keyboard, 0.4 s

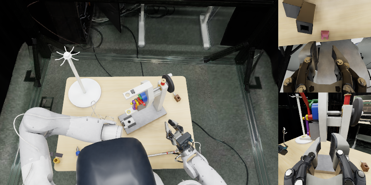R 162 996 336, -54 -29 79, 82 -1 57, 18. L -114 1191 205, -3 97 -26, 99 0 -12, 30. Camera 1255, 2 90 44, 100 -2 0

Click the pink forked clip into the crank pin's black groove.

L> d1 f22 s6 e2
